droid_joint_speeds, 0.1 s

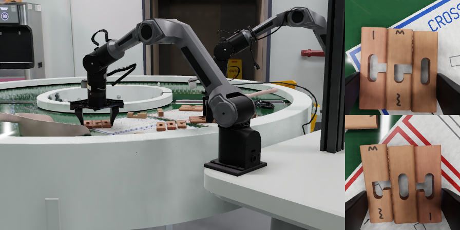R joints 40 123 -86 5 48 -12, 347 1 19, 14 16 -98, 74 -67 -1, 87. L joints 8 133 -105 -19 48 50, 535 318 16, 36 -20 -91, -51 -86 -1, 86. Camera -602 1057 288, 72 -67 -18, -69 -73 -1

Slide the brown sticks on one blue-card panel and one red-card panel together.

[0.01, -0.15, 0.31, -0.10, -0.18, 0.52, 0.17, -0.19, -0.16, 0.32, 0.20, -0.28, -0.65, 0.17]
